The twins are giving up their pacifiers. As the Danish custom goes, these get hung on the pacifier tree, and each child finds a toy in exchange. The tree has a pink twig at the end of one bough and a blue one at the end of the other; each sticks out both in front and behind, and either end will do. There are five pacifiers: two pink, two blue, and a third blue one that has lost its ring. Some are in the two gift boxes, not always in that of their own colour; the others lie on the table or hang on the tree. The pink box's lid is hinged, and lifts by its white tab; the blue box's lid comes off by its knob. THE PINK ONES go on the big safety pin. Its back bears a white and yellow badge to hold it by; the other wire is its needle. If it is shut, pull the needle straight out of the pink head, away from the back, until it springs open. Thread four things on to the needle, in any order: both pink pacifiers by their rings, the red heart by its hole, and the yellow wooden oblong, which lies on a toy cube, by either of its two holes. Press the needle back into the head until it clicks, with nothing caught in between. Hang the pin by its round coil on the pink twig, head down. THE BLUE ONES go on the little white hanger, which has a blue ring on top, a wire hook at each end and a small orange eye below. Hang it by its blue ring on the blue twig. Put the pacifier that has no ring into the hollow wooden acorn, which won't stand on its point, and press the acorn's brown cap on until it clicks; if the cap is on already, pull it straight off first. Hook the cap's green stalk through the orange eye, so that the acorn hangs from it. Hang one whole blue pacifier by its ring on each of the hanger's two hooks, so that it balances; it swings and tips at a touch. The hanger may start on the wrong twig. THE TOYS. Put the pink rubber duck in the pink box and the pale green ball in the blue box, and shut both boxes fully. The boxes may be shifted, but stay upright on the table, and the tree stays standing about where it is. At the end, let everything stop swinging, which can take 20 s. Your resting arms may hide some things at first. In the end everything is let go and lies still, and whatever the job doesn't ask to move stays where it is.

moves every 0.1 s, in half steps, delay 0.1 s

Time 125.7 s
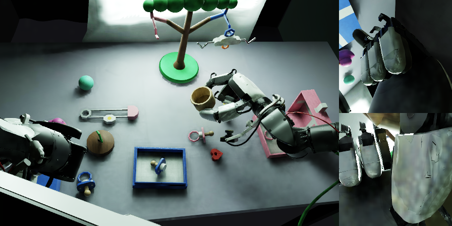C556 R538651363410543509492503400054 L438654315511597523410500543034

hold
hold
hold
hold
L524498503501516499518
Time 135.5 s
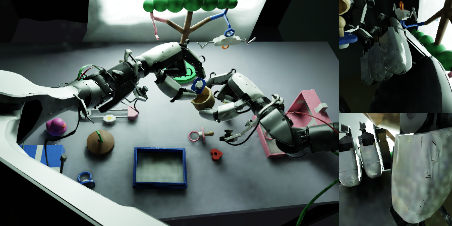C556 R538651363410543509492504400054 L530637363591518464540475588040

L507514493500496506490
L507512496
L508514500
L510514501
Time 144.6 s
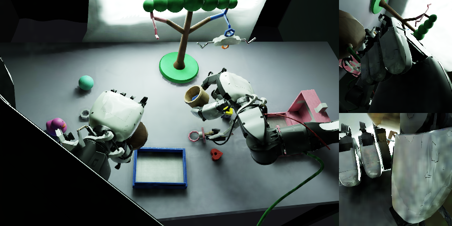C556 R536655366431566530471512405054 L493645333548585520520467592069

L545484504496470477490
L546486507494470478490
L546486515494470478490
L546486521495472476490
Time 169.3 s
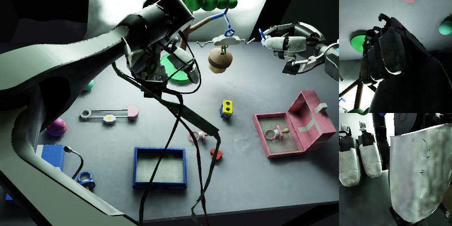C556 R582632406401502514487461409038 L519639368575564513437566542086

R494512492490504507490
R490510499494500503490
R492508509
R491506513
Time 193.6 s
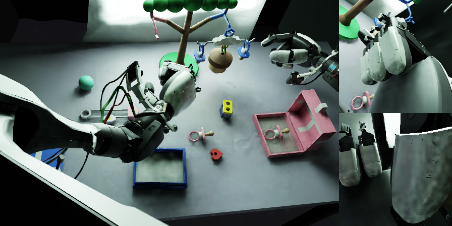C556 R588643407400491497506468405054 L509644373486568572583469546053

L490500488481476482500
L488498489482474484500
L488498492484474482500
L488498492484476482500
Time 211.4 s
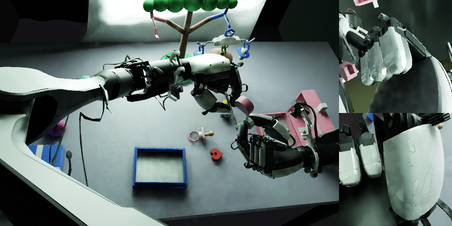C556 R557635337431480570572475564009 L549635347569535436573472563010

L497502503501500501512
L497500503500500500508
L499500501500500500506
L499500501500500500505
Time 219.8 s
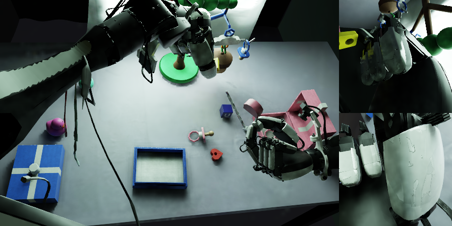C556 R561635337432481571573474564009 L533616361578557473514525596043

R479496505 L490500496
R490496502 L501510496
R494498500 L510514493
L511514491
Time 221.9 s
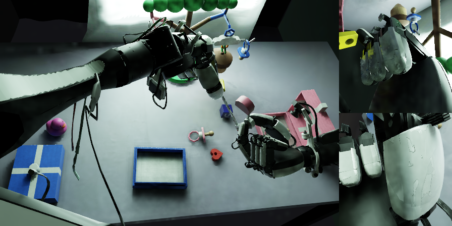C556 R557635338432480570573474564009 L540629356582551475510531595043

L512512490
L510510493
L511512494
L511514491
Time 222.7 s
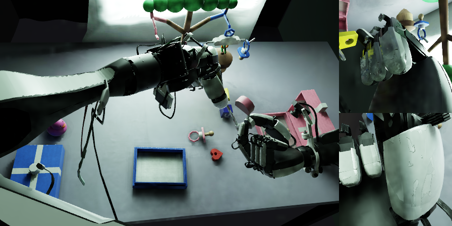C556 R557635338432480570573474564009 L544634354582551474511531595043

L504502498
hold
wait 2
L501500499503500500527
L501500499503500500527
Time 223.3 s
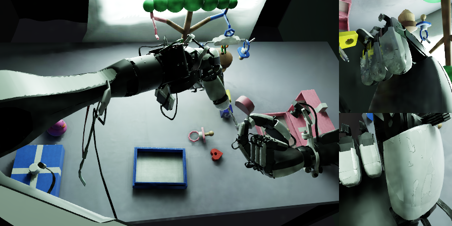C556 R557635338432480570573474564009 L545634354582552474511531595043

L501500496500502500520
L499500499500500500513
L497500503500498500508
L499500501500500500506
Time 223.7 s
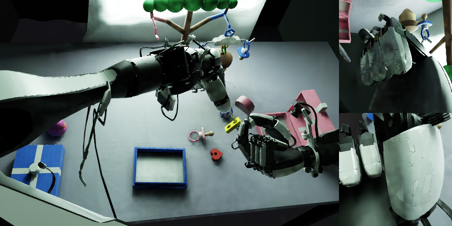C556 R557635338432480570573474564009 L545634353582551474512530595056

L500500500500500500505
L500500500500500500505
L500500500500500500505
L485484508500500500505
L469468512
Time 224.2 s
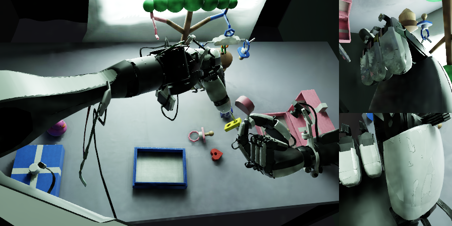C556 R557635338432480570573474564009 L545634353581551473512531594058

L458456524
L453454530
R522482512500504500496 L468472522
R542464525500508500496 L485488513
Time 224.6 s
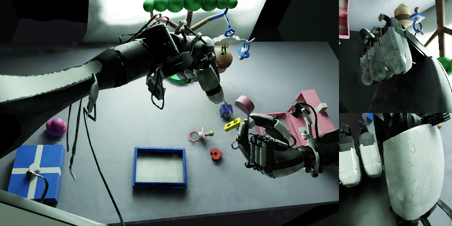C556 R557634338432480570573475564009 L539627355581551472513531594058

R555452535500512500496 L494498503
R541470527501510499496
R541470524503508497496 L527508500504498507493
R546464527500508497496 L554518498509498511493
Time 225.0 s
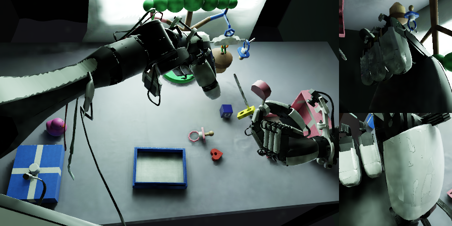C556 R564627343436480574577476559009 L537626357581553475510529595058

R555452532500512497496 L577526484509504514500
R541466527503510497496 L561520478503508508500
R541468524503508497496 L562520481503506508500
R548462528501510499496 L562524492509500511500
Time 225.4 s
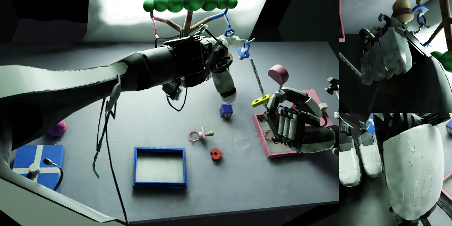C556 R572620347440480578580476555009 L547630357578559479508524597057

R556454533503512497496 L573530489510500515500
R541468524503508497496 L557520482503504508500
R541468524504508496496 L562520481503506508500
R548462531500510497496 L565524492509502514500
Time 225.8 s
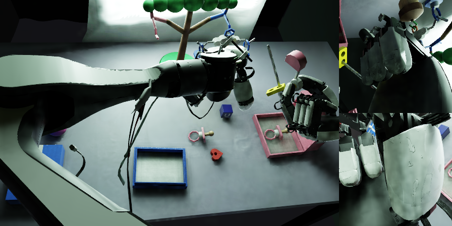C556 R579614351444480581583476551009 L558634356573566484505519598057

R557452536503512497496 L573530492510500515500
R542466525504508496496 L560520485504502507500
R541466524503508497496 L560520482503504508500
R549460529501510499496 L565524492508500512500
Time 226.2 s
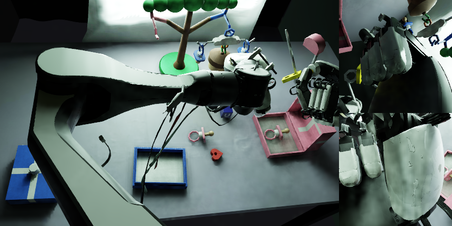C556 R587607357449481584585476546009 L568638355568572488503513599057

R556452533503512497496 L573528494510498515500
R539466525504510496496 L557520485504502507500
R539466523503508497496 L560522482504504507500
R545462528500510497496 L559526492508500512500
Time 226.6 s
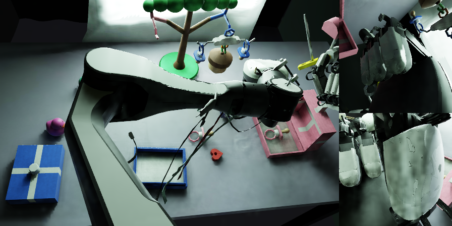C556 R594600361454480587588476541009 L578642355562578494501507600057

R548458531503510497496 L561528494509498514500
R542462525506510497496 L559522487506502508500
R523480513503506497496 L546524486503502506500
R510496504 L532526492
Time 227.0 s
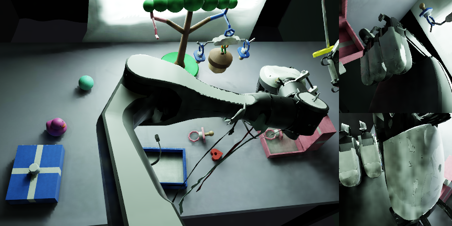C556 R601594366460480589590476536009 L588646354557582499500502600057

R504498501 L523526496502500504500
R504500501 L518522498
R503498503 L515516498503500503500
R503498503 L514514497
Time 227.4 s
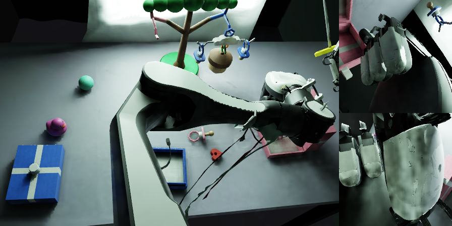C556 R601594366459481589590476536009 L591650355555584500500500600057

R503498503 L513514495
L511514497500500503500
L511514500
L510508498
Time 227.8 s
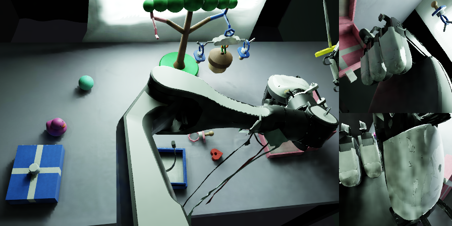C556 R602594366459481589590475536009 L593652354554584501500499600057

L506504497
hold
hold
hold
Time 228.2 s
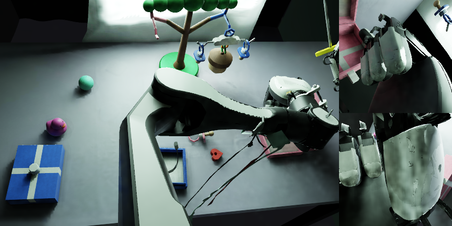C556 R602594366459481589590475536009 L594653354554584501500499600057

hold
L504528501
L510556501501498501500
L511574497
L514574491
L514558494
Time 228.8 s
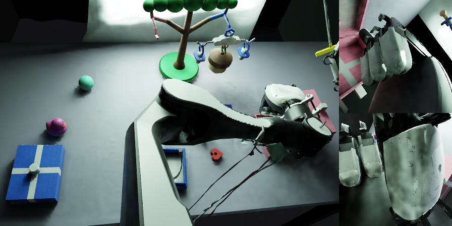C556 R602594366459481589590475536009 L595663355553585503498498600057

L511546497
L508526500500500500460
L504510498500500500460
L503500500500500500460
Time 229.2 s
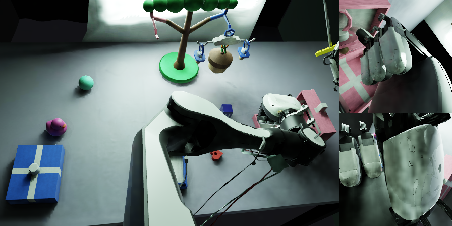C556 R602594366459481589590475536009 L596671354553585502498499600042

L501498501500500500465
L501498501500500500465
L501498499500500500465
L500486500
L499472499
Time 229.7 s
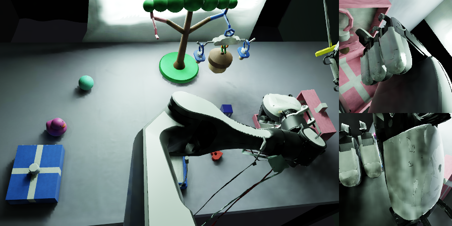C556 R602594366459481589590475536009 L596671354552585502498499600040

L499452501
L496438504
L490426507498496496490
L488422508494492495490
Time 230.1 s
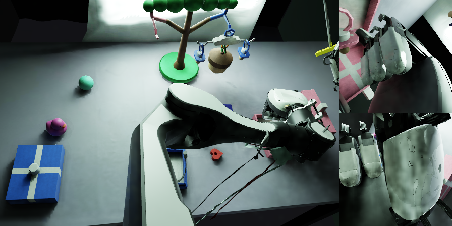C556 R602594366459481589590475536009 L597663353553585500499500600040

L486430509494492497490
L485428510493490496490
L485424508491488495490
L485420510491488495490
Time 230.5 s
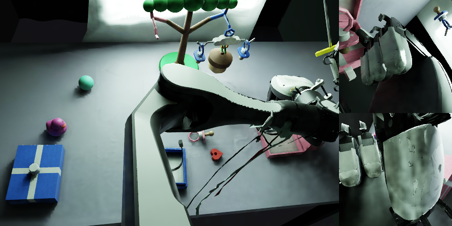C556 R602594366459481589590475536009 L595650353555583497493508599040

L483418512491488495490
L482418513490486493490
L482418513491486495490
L481418512491486495490
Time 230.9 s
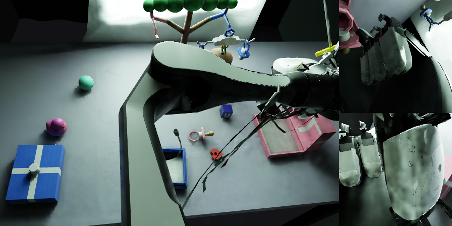C556 R602594366459481589590475536009 L592635353558581495485517597040

L479420511488486495490
L479422511488486495490
L467428515491486495490
L453434519491486495490
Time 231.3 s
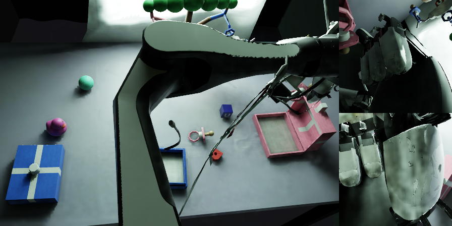C556 R602594366459481589590475536009 L589620353562578492478527594040

L445440518488484495490
R484524491497496500496 L434458518488484495490
R467546483496492502496 L424472520488484495490
R457560476492492503496 L419482520488484495490
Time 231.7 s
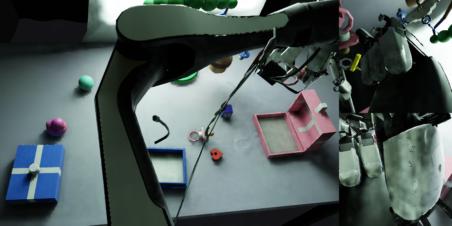C556 R601595366459480589590474536009 L580610356565575491472535589040

R451566471490492502496 L414490519488484495490
R452564466489490500496 L414494519487486493490
R455562466490490499496 L413498517486484495490
R456556462491490497496 L413500520488484495490
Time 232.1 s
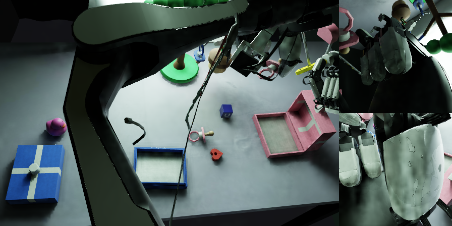C556 R593606361453484587587475542009 L565609358568572489466545583040

R456554454490490496496 L414502519488484495490
R459550451490490496496 L414506516487484493490
R461544445488490495496 L418520514487484493490
R464540439490490493496 L424532514487482493490
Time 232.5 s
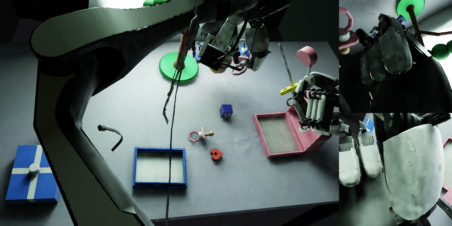C556 R585615353448490585584474549009 L551610360572569489460553575040

R465536438490490493496 L430538511486484495490
R462536438490490496496 L459540503489490498490
R460536438491488497496 L484540499494492497490
R460536441491488497496 L503536494
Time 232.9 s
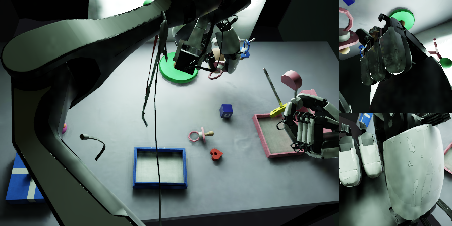C556 R579622342442496581579473555009 L541617362574566491456560567040

R449538455496486504496 L504522493
R441538472500488511496 L501508496
R439538484503488514496
R457526487500492511496
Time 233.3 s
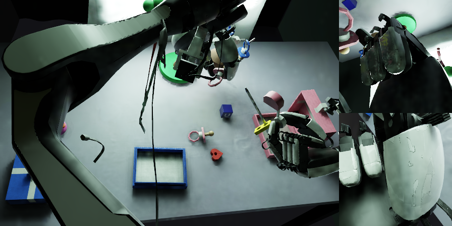C556 R570628335435495576575475562009 L541621361575565490456561566040

R463518499503494508496
R465514506507494507496
R468514511509496508496
R470512505507496507496
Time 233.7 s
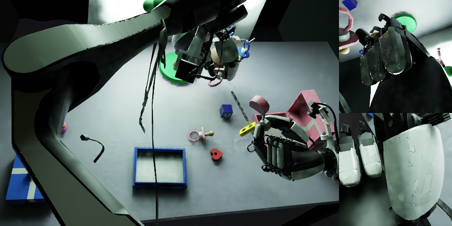C556 R564632335433488573573476563009 L542621360575565490456561566040

R473512502504496504496
R479508502504496504496
R482506502504496504496
R482508502504498504496
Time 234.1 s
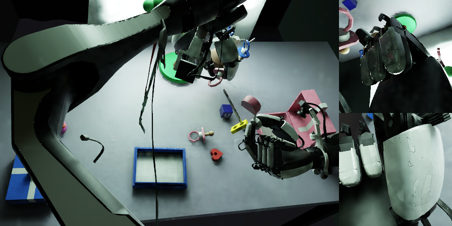C556 R560633337432484572573475564009 L541621360575565490456561566040

R482506502504498504496
R483506501
R490504499
R494502497
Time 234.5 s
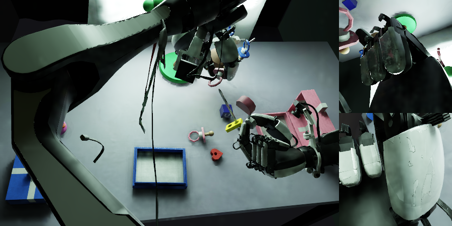C556 R558634338432481571573474564009 L541621360575565490456561566040

R497500497
R497500497
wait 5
L507510493494504503490
L515520484490508505490
L519526485493506504490
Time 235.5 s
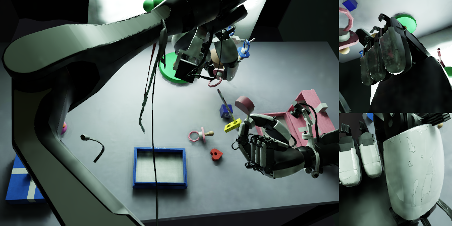C556 R557635337432481570573475564009 L542622360574566488456562566040

L524524489500504503490
L524524489
L521522489
L518522487
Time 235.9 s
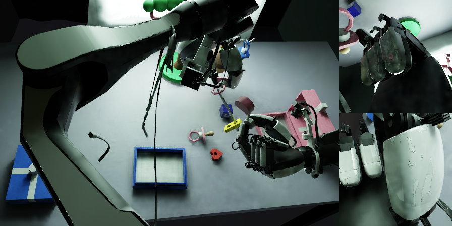C556 R557635337432481570573475564009 L545626358573567487456561566040

L512512492
L508510494
L510510495
L511512494
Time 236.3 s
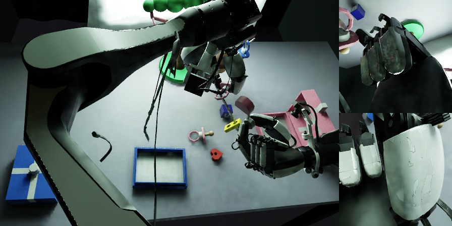C556 R557635337432481570573475564009 L547629357573567486456562565040

L512512492
L512512492
L508510494
L505506494
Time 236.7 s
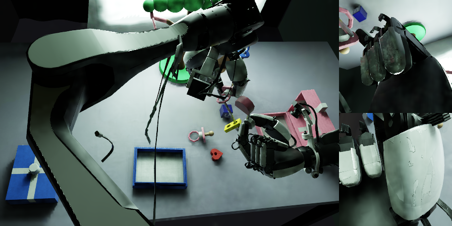C556 R557635337432481570573475564009 L549631356573567486456562565040

L503502497
hold
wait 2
L503502500500500500523
L500502500500500500523
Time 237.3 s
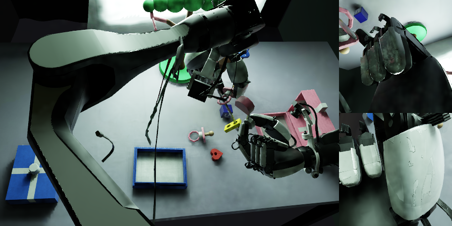C556 R557635337432481570573475564009 L549631356573567486457562566040

L500500500500500500519
L500500500500500500511
L500500500500500500508
L500500500500500500506
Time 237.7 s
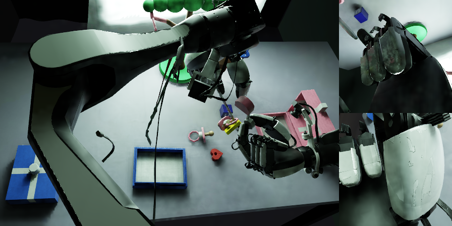C556 R557635337432481570573475564009 L549631356573567485457562566051

L500500500500500500505
L500500500500500500505
hold
L486482506
L471466511
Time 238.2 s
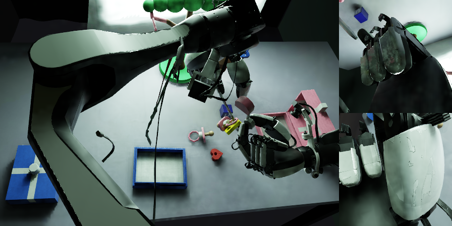C556 R557635337432481570573475564009 L549631355573567485457562566052

L464454518
L455454521
R502482477 L469472515
R504462455 L486490509
